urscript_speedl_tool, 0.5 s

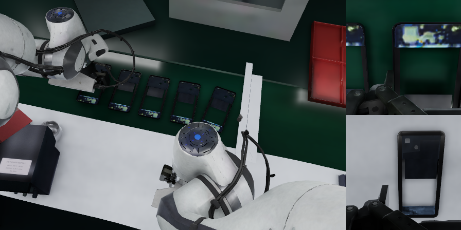R 41 848 217, 0 100 -1, -95 0 31, 88. L -276 933 588, 2 100 -1, -98 2 22, 77. Camera 947, 0 89 46, 100 0 0

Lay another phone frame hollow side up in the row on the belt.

speedl(in_tool([-0.002, -0.001, 0.000, 0.01, 0.00, -0.01]), a=5) # right
rq_move(0) # right
speedl(in_tool([0.001, 0.000, 0.023, 0.00, 0.00, 0.00]), a=5) # left
rq_move(150) # left
